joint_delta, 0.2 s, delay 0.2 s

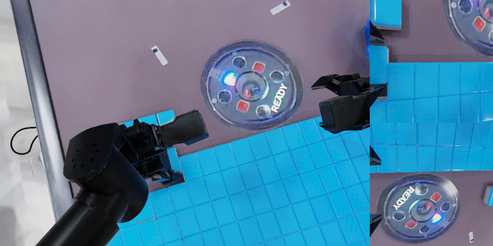R joints -21 -66 58 -106 3 18 29, 407 -275 100, 37 34 -86, 92 0 39, 65. L joints -25 20 -57 -84 -23 42 -58, 392 38 25, 1 -36 -93, -100 -3 0, 56. Camera 158 64 925, 32 -8 -94, -25 -97 0

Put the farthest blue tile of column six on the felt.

R500500500500500500500501 L503504500489500505498481
